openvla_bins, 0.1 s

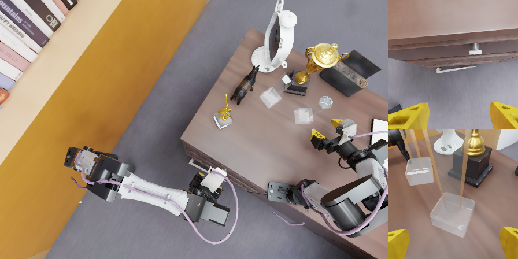R 479 -8 886, -40 -72 56, 90 -42 10, 80. L 54 194 890, 29 -24 93, 82 56 -11, 55. Camera 958, 0 -22 -98

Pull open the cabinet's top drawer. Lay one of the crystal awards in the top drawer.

128 128 128 128 128 128 216 131 129 132 128 129 128 146
